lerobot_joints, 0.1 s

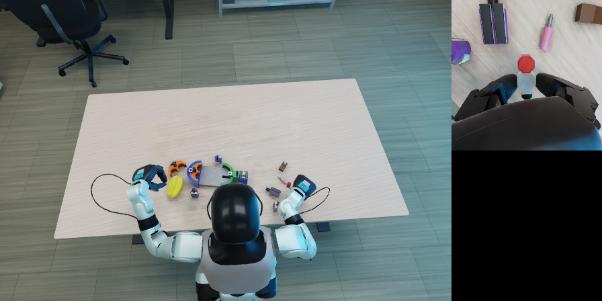R joints -10 -26 13 -11 -63 64 17, 252 -261 49, 12 10 -99, 85 -53 6, 21, tips -11 68 125, -10 96 123, -47 42 56. L joints -20 40 33 -11 34 6 -62, 263 268 174, -4 -50 -87, 100 -8 0, 0, tips 8 76 123, 7 82 124, 46 40 54. Camera -112 27 1105, 47 -1 -88, -5 -100 -2
{"right_j1.pos": -10.0, "right_j2.pos": -26.2, "right_j3.pos": 12.5, "right_j4.pos": -10.7, "right_j5.pos": -63.3, "right_j6.pos": 64.5, "right_j7.pos": 17.4, "right_grip.pos": 22, "right_thumb_x.pos": -10.6, "right_thumb_y.pos": 68.0, "right_thumb_z.pos": 125.3, "right_index_x.pos": -9.9, "right_index_y.pos": 96.3, "right_index_z.pos": 123.4, "right_middle_x.pos": -46.9, "right_middle_y.pos": 42.4, "right_middle_z.pos": 55.6, "left_j1.pos": -19.9, "left_j2.pos": 40.2, "left_j3.pos": 33.2, "left_j4.pos": -11.3, "left_j5.pos": 34.3, "left_j6.pos": 6.2, "left_j7.pos": -61.6, "left_grip.pos": 0, "left_thumb_x.pos": 7.8, "left_thumb_y.pos": 75.5, "left_thumb_z.pos": 122.8, "left_index_x.pos": 7.0, "left_index_y.pos": 81.8, "left_index_z.pos": 123.7, "left_middle_x.pos": 45.8, "left_middle_y.pos": 39.6, "left_middle_z.pos": 54.2}

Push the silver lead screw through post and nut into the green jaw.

{"right_j1.pos": -8.7, "right_j2.pos": -24.7, "right_j3.pos": 10.6, "right_j4.pos": -11.2, "right_j5.pos": -63.7, "right_j6.pos": 67.8, "right_j7.pos": 16.7, "right_grip.pos": 0, "right_thumb_x.pos": -10.6, "right_thumb_y.pos": 68.0, "right_thumb_z.pos": 125.3, "right_index_x.pos": -9.9, "right_index_y.pos": 96.3, "right_index_z.pos": 123.4, "right_middle_x.pos": -46.9, "right_middle_y.pos": 42.4, "right_middle_z.pos": 55.5, "left_j1.pos": -19.9, "left_j2.pos": 40.2, "left_j3.pos": 33.2, "left_j4.pos": -11.3, "left_j5.pos": 34.3, "left_j6.pos": 6.2, "left_j7.pos": -61.6, "left_grip.pos": 0, "left_thumb_x.pos": 7.7, "left_thumb_y.pos": 76.2, "left_thumb_z.pos": 122.5, "left_index_x.pos": 7.2, "left_index_y.pos": 82.7, "left_index_z.pos": 124.2, "left_middle_x.pos": 45.8, "left_middle_y.pos": 39.6, "left_middle_z.pos": 54.2}
